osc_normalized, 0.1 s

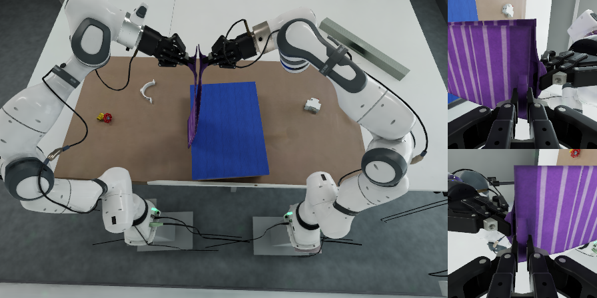R 391 61 559, -19 92 -33, 3 -33 -94, 12. L 385 118 562, -4 -83 -55, 4 -55 83, 12. Camera -197 -1 1182, 40 0 -92, 2 -100 1

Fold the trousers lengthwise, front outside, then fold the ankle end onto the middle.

[0.006, -0.078, -0.045, 0.000, 0.000, 0.000, 1.00, 0.007, -0.078, -0.038, 0.016, -0.005, 0.001, 1.00]
